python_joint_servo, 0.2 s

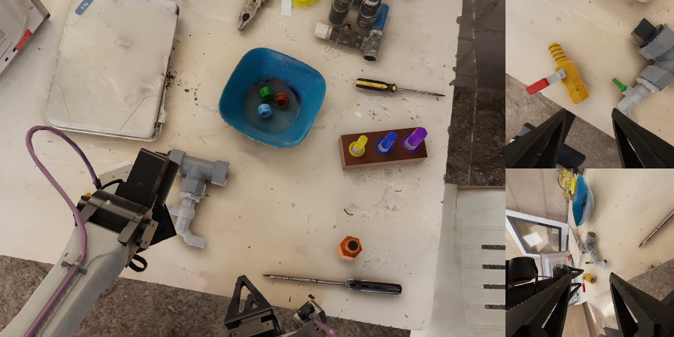R joints 82 69 23 2 50 118, 163 22 132, 82 36 -45, -35 -31 -89, 52. L joints -12 81 48 -53 -12 -43, 234 219 84, 10 19 -98, 53 -84 -11, 60. Camera 142 12 990, 23 4 -97, 17 -99 0
right.servo_j([1.439, 1.206, 0.410, 0.029, 0.872, 2.067])
right.gripper.move(0.052)
left.servo_j([-0.205, 1.412, 0.835, -0.929, -0.214, -0.746])
left.gripper.move(0.060)

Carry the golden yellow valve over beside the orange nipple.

left.servo_j([-0.218, 1.346, 0.756, -0.885, -0.277, -1.006])
left.gripper.move(0.061)
